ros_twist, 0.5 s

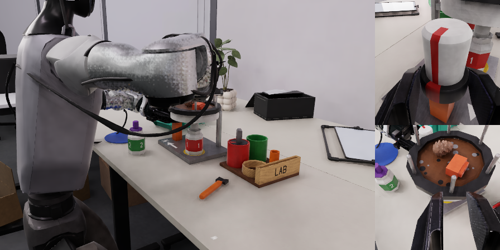R 265 -59 179, 44 74 -51, 86 -50 1, 22. L 317 127 79, 50 -83 -25, -86 -51 0, 42. Camera -116 -660 327, 49 82 -29, 86 -51 0

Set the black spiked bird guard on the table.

right_twist: {linear: {x: 0.016, y: 0.029, z: -0.019}, angular: {x: 0.02, y: -0.01, z: 0.01}}
right_gripper: {position: 0.021}
left_twist: {linear: {x: 0.001, y: 0.000, z: 0.003}, angular: {x: 0.00, y: -0.01, z: 0.00}}
left_gripper: {position: 0.000}
